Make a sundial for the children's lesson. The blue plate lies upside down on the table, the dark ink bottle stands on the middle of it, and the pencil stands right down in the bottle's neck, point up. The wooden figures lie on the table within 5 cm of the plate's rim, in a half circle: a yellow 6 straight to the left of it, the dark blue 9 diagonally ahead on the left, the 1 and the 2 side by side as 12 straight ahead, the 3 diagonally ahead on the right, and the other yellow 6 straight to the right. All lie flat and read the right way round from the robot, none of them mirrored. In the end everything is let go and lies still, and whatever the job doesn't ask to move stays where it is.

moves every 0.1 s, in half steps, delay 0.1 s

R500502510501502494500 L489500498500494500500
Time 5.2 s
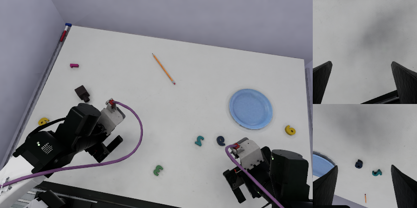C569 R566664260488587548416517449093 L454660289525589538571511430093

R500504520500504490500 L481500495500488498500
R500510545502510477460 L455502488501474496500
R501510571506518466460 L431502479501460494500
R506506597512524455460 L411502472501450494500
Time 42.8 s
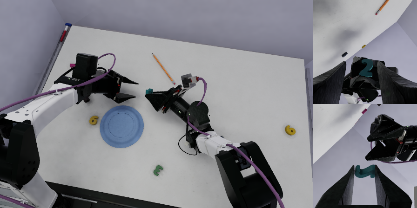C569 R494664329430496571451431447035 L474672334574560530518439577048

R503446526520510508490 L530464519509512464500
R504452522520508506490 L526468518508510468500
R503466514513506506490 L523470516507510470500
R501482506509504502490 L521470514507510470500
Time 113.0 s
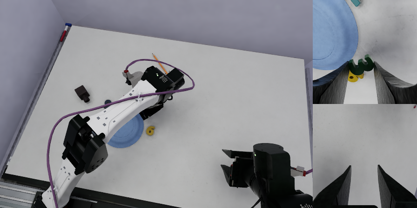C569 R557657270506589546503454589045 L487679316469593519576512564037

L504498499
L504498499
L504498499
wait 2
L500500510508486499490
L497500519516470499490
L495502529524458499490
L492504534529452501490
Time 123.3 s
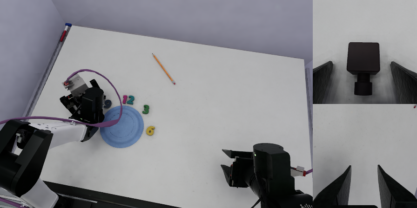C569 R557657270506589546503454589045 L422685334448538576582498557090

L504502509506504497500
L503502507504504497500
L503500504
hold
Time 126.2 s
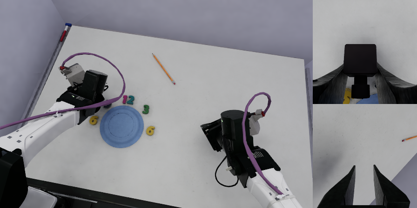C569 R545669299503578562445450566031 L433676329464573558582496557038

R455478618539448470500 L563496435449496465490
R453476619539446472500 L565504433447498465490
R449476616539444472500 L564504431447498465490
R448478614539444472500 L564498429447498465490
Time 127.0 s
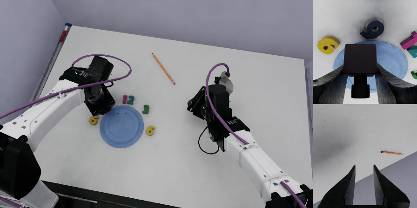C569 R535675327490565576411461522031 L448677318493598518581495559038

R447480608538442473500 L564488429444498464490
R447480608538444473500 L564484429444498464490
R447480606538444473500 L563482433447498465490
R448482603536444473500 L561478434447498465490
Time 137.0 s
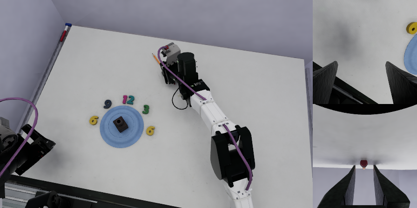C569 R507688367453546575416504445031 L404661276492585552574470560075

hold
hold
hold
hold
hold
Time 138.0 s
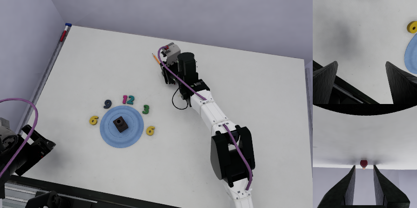C569 R507688367453546575416504445025 L404661276492585552574470560075

R502502500498502498481
hold
hold
hold
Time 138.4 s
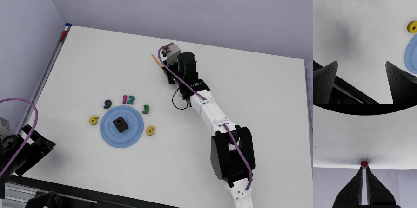C569 R507688367452546575417504445005 L404661276492585552574470560075

R500490500
R500480500
R499456496498500498496
R497432493498498498496
R491426473500486498496
R482418459502474500496
R472426440506460501496
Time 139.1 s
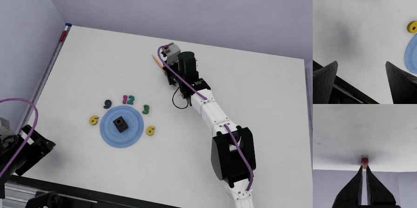C569 R507688364453550572417502444005 L404661276492585552574470560075

R460428428511446504496
R451432424516438507496
R444436421518434509496
R442440421520432508496
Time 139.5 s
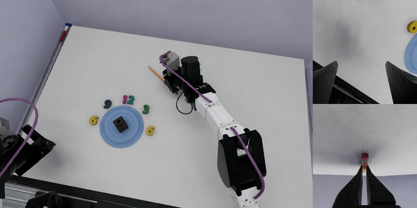C569 R506688352440554559430499429005 L404661276492585552574470560075

R443442425520434510496
R449442445520446508496
R452446450518452509496
R455448456516458509496
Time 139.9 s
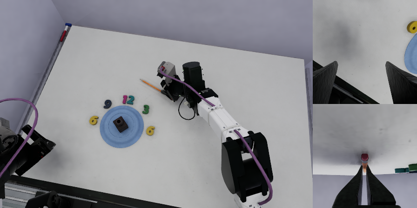C569 R502688341427552543449500414005 L404661276492585552574470560075

R460448461514464510496
R466456470512472508496
R470464479512478508496
R471464485510482508496
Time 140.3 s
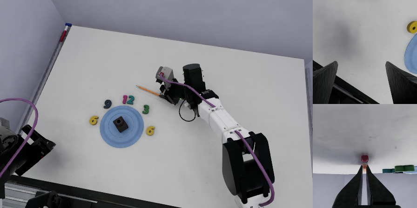C569 R500688336421551535460501408005 L404661276492585552574470560075

R473470489509486506496
R474476493507488507496
R474482493507490507496
R475484495507490507496
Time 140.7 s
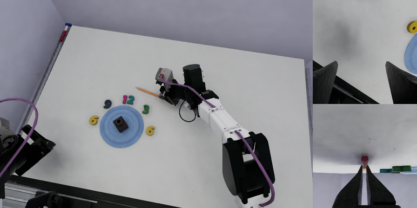C569 R500688335420550533462502407005 L404661276492585552574470560075

R475488495507490507496
R477492494507492505496
R477492494507492505496
R477492494507492505496
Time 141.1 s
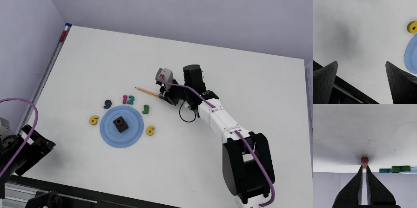C569 R500688335419549533463502407005 L404661276492585552574470560075

R477492494505492505496
R478492494505492503496
R478492494505492503496
R478492494505492503496
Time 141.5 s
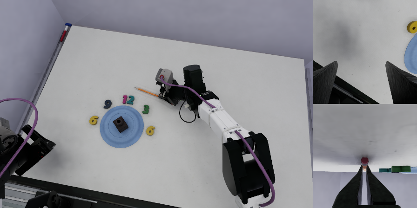C569 R499688335419549533463502407005 L404661276492585552574470560075

R479492496505494503496
R481492495505494503496
R481492495503494504496
R483492497
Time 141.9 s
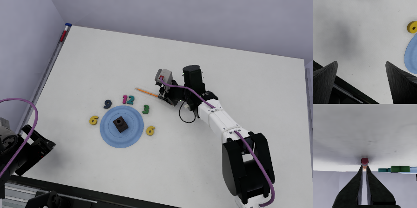C569 R499688335418548533465503407005 L404661276492585552574470560075

R487492498
R494492503
R501494508
R506492511
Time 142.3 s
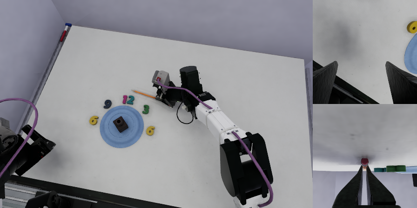C569 R496688333417548530467502406005 L404661276492585552574470560075

R506492511
R504494509
R502494510
R501494508
R501494508
R501494508
R501494508
R501494508
R501494508
R501494506
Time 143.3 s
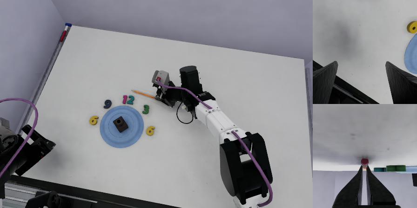C569 R496688333417547530467502405005 L404661276492585552574470560075

R503494506
R503494504
R503494504502502500528 L507500507502506500500
R503494504502502500528 L516502511504512499500
R503488504502502500524 L535502522508526499460
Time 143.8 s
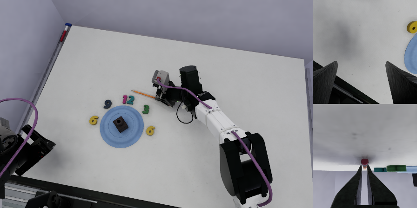C569 R496688333417547530467502405019 L404661276493585552575470560075

R503484504 L551502533512538498460
R501462504 L567504542516548497466
R501442504 L574508545515554495493
R504422497 L576514545515556495500
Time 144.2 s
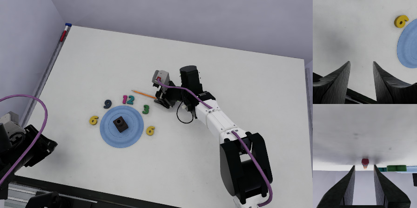C569 R496688333417547530467502405032 L411660281501582558583467545033

R507408493 L578516544516558497500
R520408466506506497500 L576516545518558497500
R532400445511510496500 L576514545518558497500
R530412445511510496500 L557510534516546497500
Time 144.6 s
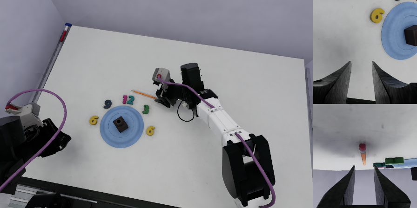C569 R497683331418549529467500406032 L421661287518578560590463521031

R534426443515510495500 L552510529514542497500
R537442446517512495500 L550510525514540497500
R547464426513514493500 L553512524514542497500
R539464446511512494500 L544514518510534498500
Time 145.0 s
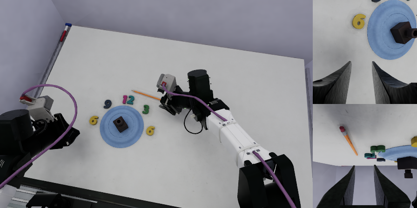C569 R502675321420550533464504407032 L428660293530573561592461502031

R538452452515512495500 L546512516510536498500
R538448452520514496500 L548512517510536498500
R548458430515514493500 L553514521512540498500
R538460444513512495500 L546510516510534498500
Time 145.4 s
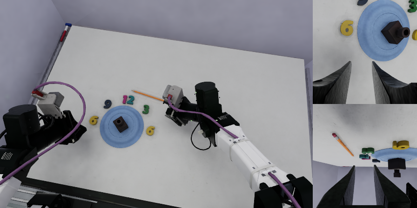C569 R508673311423551538460508409032 L434661296538571559591460488031

R537456450515514495500 L544504518514536497500
R543464445515514495500 L546502520514538497500
R551474423511516492500 L553502524516542497500
R541474439511514494500 L547498522514536497500
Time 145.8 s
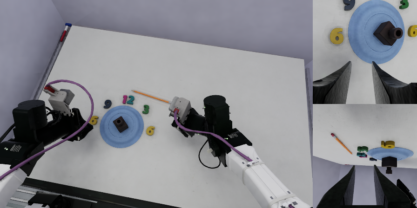C569 R513669301426552544456513411032 L439663299546569555588460475031

R540468444513514493500 L549490523518538497500
R543476439511514494500 L550486527520538496500
R550484421507516493500 L557488530519542494500
R543486435507514493500 L549492521515536495500
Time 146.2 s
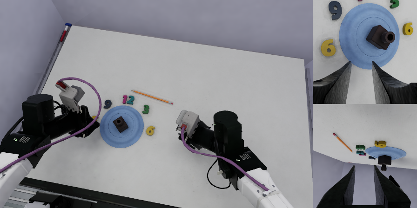C569 R518664292430551550452519414032 L444664302554567551584461462031

R545486435505514493500 L549492521515538495500
R547494428502514491500 L551490521517538495500
R555506412498516490500 L557488524519542494500
R547508424498514490500 L548492517517536495500
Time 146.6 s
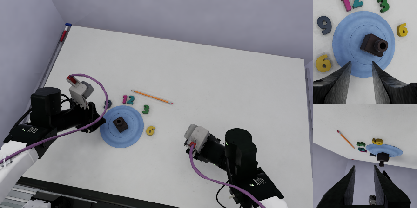C569 R523660285432548555449524417032 L449664306560565546578462451031

R547506426498514490500 L548492517517538495500
R549512424496516491500 L550490519517540495500
R556516410496516489500 L559492523517546495500
R545518428494514491500 L550494515515538495500
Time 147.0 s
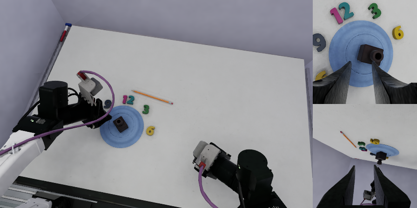C569 R529656273437547561445529421032 L456664310568562540569465437031

R543518435494514491500 L556498516517544493500
R543528437490514490500 L565502518519550492500
R537538446488512490500 L579508530521560492500
R527534460490508492500 L585514531523564492500
